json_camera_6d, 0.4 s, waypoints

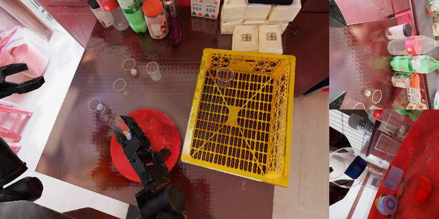R -172 52 667, -58 -58 56, -53 80 28, 50. L -474 -145 647, 55 -48 68, 81 50 -31, 103. Camera 722, -19 -29 -94
{"right": {"position": [-0.172, 0.052, 0.667], "rotation": [0.611, 0.138, 0.779, -0.533, 0.800, 0.276], "gripper": 0.050}, "left": {"position": [-0.474, -0.145, 0.647], "rotation": [0.192, -0.717, -0.670, 0.810, 0.501, -0.305], "gripper": 0.103}}

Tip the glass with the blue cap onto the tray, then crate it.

{"right": {"position": [-0.167, 0.048, 0.657], "rotation": [0.476, 0.310, 0.823, -0.660, 0.745, 0.101], "gripper": 0.024}, "left": {"position": [-0.474, -0.145, 0.647], "rotation": [0.192, -0.717, -0.670, 0.810, 0.501, -0.305], "gripper": 0.103}}
